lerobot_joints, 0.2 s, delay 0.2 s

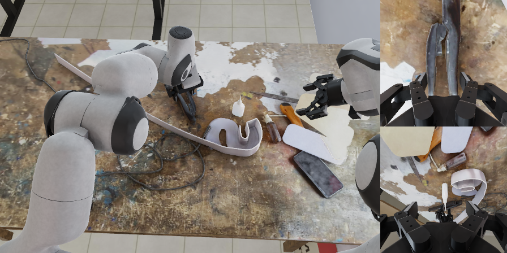R joints -1 6 -12 -132 58 131 8, 547 -313 207, 28 58 -77, -94 34 -9, 85. L joints -13 51 -6 -84 7 134 87, 681 75 26, 0 1 -100, -43 90 0, 56. Camera -49 10 1079, 49 3 -87, 4 -100 -1
{"right_j1.pos": -0.5, "right_j2.pos": 5.6, "right_j3.pos": -12.5, "right_j4.pos": -132.1, "right_j5.pos": 58.1, "right_j6.pos": 130.6, "right_j7.pos": 7.6, "right_grip.pos": 100, "left_j1.pos": -13.1, "left_j2.pos": 50.9, "left_j3.pos": -6.4, "left_j4.pos": -83.5, "left_j5.pos": 7.0, "left_j6.pos": 133.9, "left_j7.pos": 87.1, "left_grip.pos": 65}

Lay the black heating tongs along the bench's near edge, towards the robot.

{"right_j1.pos": -0.5, "right_j2.pos": 5.6, "right_j3.pos": -12.5, "right_j4.pos": -132.1, "right_j5.pos": 58.1, "right_j6.pos": 130.6, "right_j7.pos": 7.6, "right_grip.pos": 100, "left_j1.pos": -13.1, "left_j2.pos": 50.8, "left_j3.pos": -6.4, "left_j4.pos": -83.8, "left_j5.pos": 7.1, "left_j6.pos": 134.0, "left_j7.pos": 87.1, "left_grip.pos": 0}
